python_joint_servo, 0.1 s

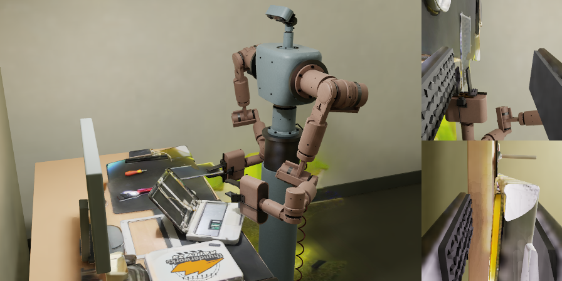R joints -106 74 18 -84 -114 66 28, 282 -157 2, 97 25 -1, 1 1 100, 25. L joints -98 -101 46 -100 -77 120 -6, 348 246 122, 28 -96 -6, 0 -6 100, 43. Camera 938 1679 873, -32 -88 -34, -94 34 0
right.servo_j([-1.853, 1.293, 0.318, -1.464, -1.985, 1.143, 0.490])
right.gripper.move(0.025)
left.servo_j([-1.709, -1.768, 0.795, -1.751, -1.341, 2.095, -0.102])
left.gripper.move(0.043)

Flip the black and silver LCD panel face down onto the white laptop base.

right.servo_j([-1.852, 1.292, 0.320, -1.469, -1.982, 1.138, 0.486])
right.gripper.move(0.000)
left.servo_j([-1.697, -1.767, 0.805, -1.755, -1.353, 2.080, -0.106])
left.gripper.move(0.042)
